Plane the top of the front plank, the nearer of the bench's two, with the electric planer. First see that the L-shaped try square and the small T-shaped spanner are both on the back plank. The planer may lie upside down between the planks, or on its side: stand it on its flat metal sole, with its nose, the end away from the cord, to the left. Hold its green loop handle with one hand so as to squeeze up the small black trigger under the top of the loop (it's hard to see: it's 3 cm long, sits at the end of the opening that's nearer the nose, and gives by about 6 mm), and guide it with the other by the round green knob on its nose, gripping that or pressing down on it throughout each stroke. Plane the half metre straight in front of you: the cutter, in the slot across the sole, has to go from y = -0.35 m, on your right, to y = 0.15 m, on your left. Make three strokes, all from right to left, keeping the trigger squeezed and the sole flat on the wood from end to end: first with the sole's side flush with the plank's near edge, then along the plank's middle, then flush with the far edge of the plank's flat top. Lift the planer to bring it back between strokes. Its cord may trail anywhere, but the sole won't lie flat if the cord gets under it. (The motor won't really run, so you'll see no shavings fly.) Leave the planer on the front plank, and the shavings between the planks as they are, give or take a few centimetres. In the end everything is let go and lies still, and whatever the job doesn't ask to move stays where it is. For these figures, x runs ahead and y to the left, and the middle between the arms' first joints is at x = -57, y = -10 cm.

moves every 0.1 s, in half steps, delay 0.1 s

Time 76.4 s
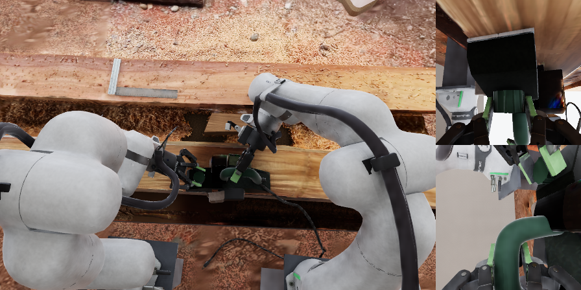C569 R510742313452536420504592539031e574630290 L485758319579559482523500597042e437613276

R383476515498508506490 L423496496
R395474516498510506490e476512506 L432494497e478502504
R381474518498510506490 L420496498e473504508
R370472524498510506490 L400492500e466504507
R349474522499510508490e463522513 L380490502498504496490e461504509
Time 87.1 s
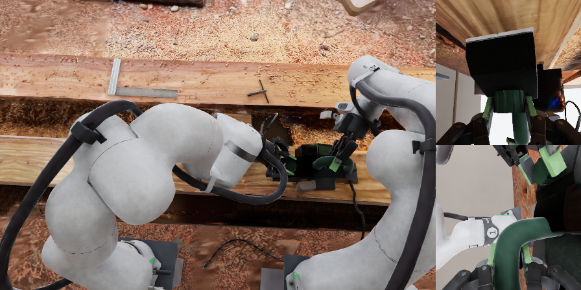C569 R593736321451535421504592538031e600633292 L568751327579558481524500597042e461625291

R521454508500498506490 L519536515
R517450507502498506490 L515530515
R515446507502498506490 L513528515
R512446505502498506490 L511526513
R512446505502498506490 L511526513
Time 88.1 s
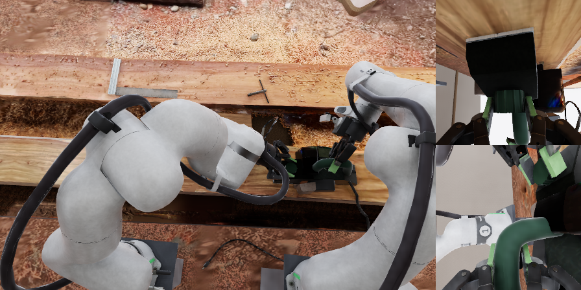C569 R594742321451535420504592538031e601636295 L570757327579558481523500597042e463629295

R512476501500498506490 L509530509
R512488499500498506490 L509532507
R510488499500498506490 L509532507
R510496499500498506490e516504499 L509534507
R510504499500498506490e518506501 L509534507
R510510497500498506490 L508534505
R510514497 L508536505
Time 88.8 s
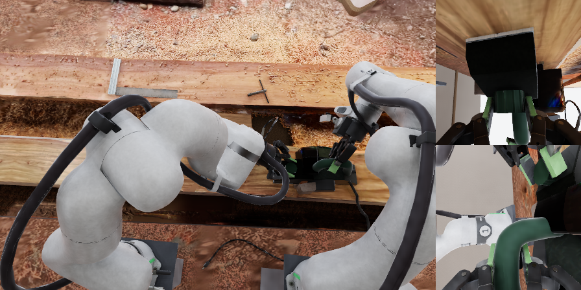C569 R594742321450535421504592538031e601637295 L570757327580558481523499597042e463629295

R512520497 L508536505
R512526497 L508538505
R512530497 L508538505
R512530497 L508538505
R512530497 L508538505
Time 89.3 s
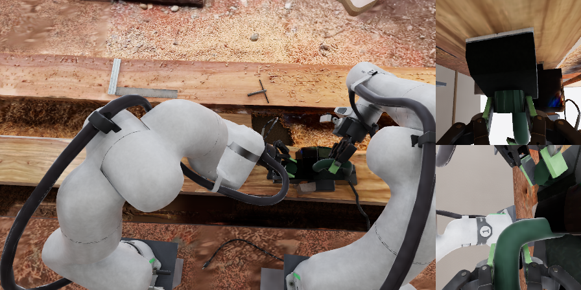C569 R594742321450534421503593538031e602637295 L570757327580557482524498597042e463629295

R512530499 L508538505
R512530499 L508538505
R512530499 L508538505
R512530499 L508538505
R512530499 L508538505
R512530499 L508538505
R486516503502500502490 L491524509496500500490
R461502509502506502490 L469506513496502500490
R439490513502506502490 L449492512
R415476519502508502490 L431478512496498500490
R397476518504506502490 L415478513
R385474521504506502490 L395474514e451456464
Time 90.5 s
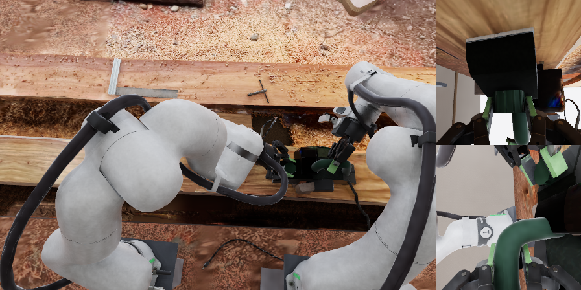C569 R592742321450534421504593537031e601637295 L568757327579558482523498597042e462628295

R375474520504506502490 L387476513
R383476513504506502490 L398478508
R398478504504506502490 L418480503
R406478500504508502490 L430480500
R410478499504508502490 L436482499498504496490
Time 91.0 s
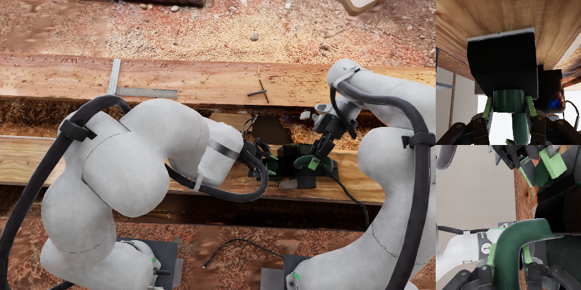C569 R577742324450533420503593537031e597636295 L552757329579559483521500598042e457624292

R408478501504508502490 L432482499500506494490
R404478500504506502490 L432484501500506494490
R400480498504506500490 L432484501500506494490
R397482496504506500490 L432486499500504494490
R393482493504506502490 L434488499500504494490
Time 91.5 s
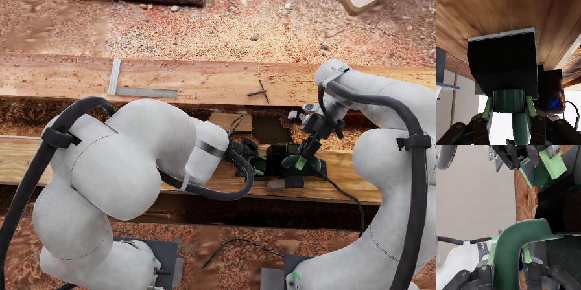C569 R565742324450533420503593537031e593635295 L541757329579559483521500598042e452621289

R389482491504508502490e474472476 L430488500500504494490e473484484
R375482494504508502490 L414488501500504494490
R373484494504506502490 L416488501500504496490
R381482495502506502490 L420488502
R385482493502508502490 L428488502500504496490
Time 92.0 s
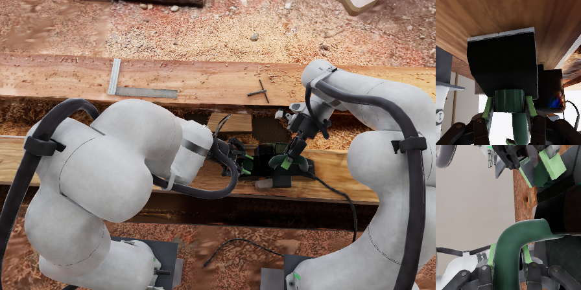C569 R553742324450534420503592538031e590634295 L529757330579559483521500598042e449619287

R387484491502508502490 L434490501498504496490
R389484493502508502490 L432488503498504494490
R392482499502508502490 L430488504498504494490
R389482497502508502490 L432490503500504494490
R390482499502506502490 L430488504500502494490
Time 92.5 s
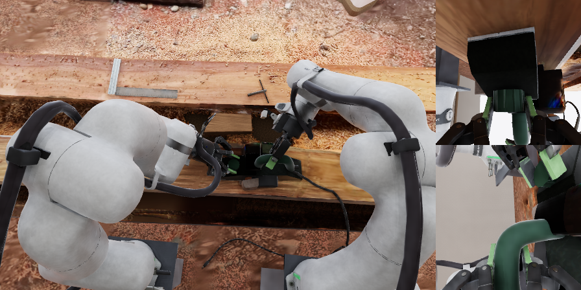C569 R542742324450534421503592538031e587634295 L517757330579559482522500598042e445618285

R390482501502506502490 L432490503
R388482499500506502490 L434492501
R385484495500508502490 L436494501
R383484493500508502490 L438496501
R385482497500508504490 L432492503e478496496
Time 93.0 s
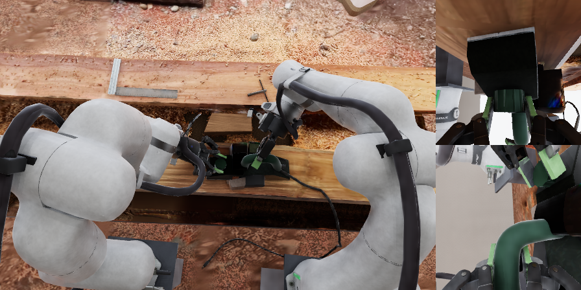C569 R532742324450536421504592539031e583634295 L508757330579559483522500598042e442617284

R368482501498508504490e472500498 L414490507e471496494
R354482502498508504490 L398490506
R364480505498506504490 L402488506
R354478508498506504490e468508507 L388486507e463494491
R358480505498506504490 L396488506
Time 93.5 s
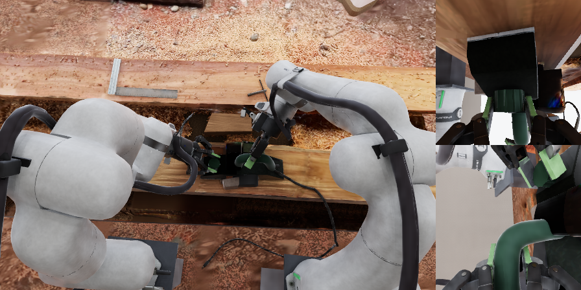C569 R522742325449535422504592539031e581634295 L499757331579559482523500597042e439616283

R372482502 L414490503
R394482500498504504490 L440492501
R398484498496506504490 L448494502
R390484499496506504490e474510506 L444494504e480502504
R372484500496506504490 L426494504
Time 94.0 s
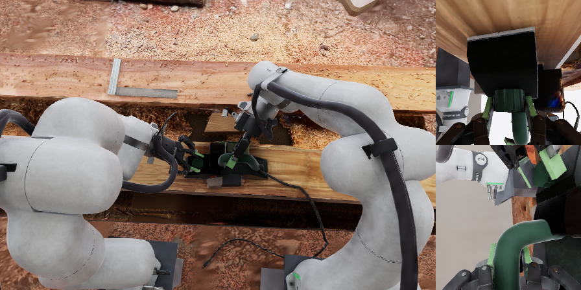C569 R512742325450536422504592540031e577635296 L488757331579559482522500598042e436616283

R368484503496506504490 L422496504
R370482508496506504490e469520513 L418494507e470502506
R356482512498508504490 L402492508
R363480517498506504490 L402490510
R377480518498506504490 L418492509
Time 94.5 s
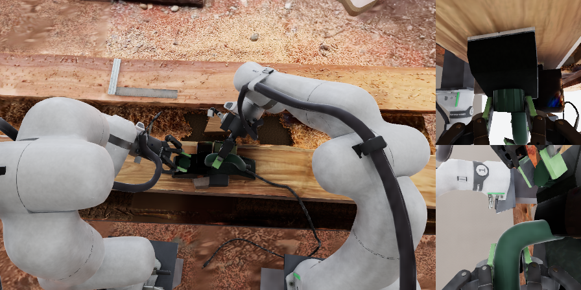C569 R499742324450536421504592540031e574637297 L475757331579559482522499598042e432616282

R385480515498508504490 L433494509
R389482513496508504490 L439496509498504494490
R391480517496508504490 L437494509498504494490
R379480518496510504490e469528517 L421492510498504494490e470512520
R361480517496510504490 L407494511498504494490
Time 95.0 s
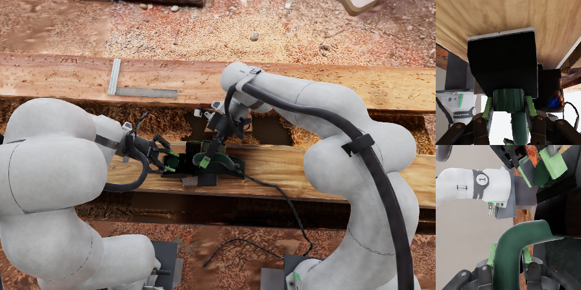C569 R490742325451536421504592540031e570640299 L466757332578560483521499598042e429616282

R363482513498508504490 L412496509497504492490
R370482510498508504490e463532515 L426498508495504492490
R361482515498510504490 L414496509495504492490e466518529
R351480520498510506490e457544519 L396492510495504492490e460520531
R355480520498510506490 L402494510495504490490
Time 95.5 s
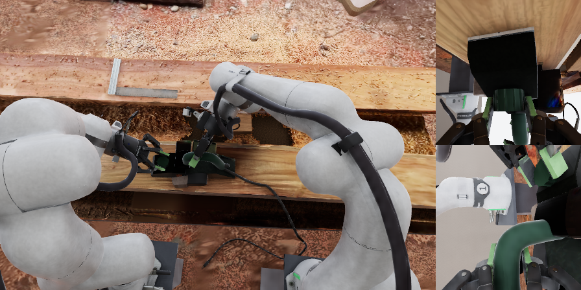C569 R478742325451536421504592539031e566643300 L454757332577561483522499598042e426616283

R367482517498508506490 L418496507495502490490
R387482513496508506490 L440498505495502490490
R500500500500500500490 L500500500500500500490
R500500500 L500500500
R508500499 L506498498
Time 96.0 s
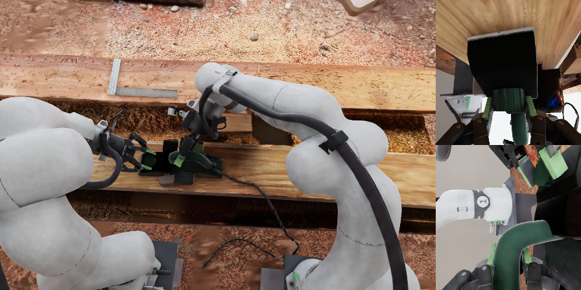C569 R470742325451537421505592540031e562646302 L447757333578561484521498598042e423617284

R508500499 L506498498
R490494505500502502490 L494494502498502498490
R473488508498502504490 L480488506498504496490
R455482514498502506490 L468484507495504492490
R437474519496502506490 L461480509493504491490
R421476516496502506490 L448482508493504491490
R413476515498502506490 L440484507493504491490
R423478510498504506490 L456486502493502491490
R427476512498504506490 L454482502493502491490
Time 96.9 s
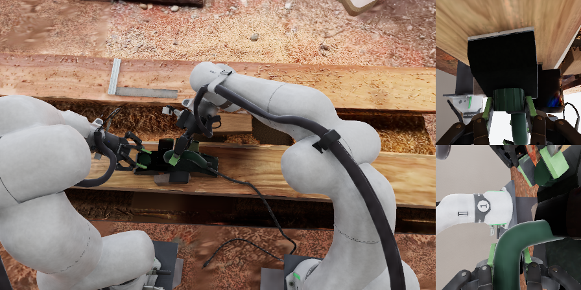C569 R465742326452536420504592539031e560649303 L441757334578561483522499598042e422618285

R427478510499504508490 L458484501495502490490
R424478508499504508490 L460486501495502490490
R432478507499504508490 L470488498495502490490
R432480505498506506490 L476490498495504490490
R434480505498506506490 L476490498495504490490
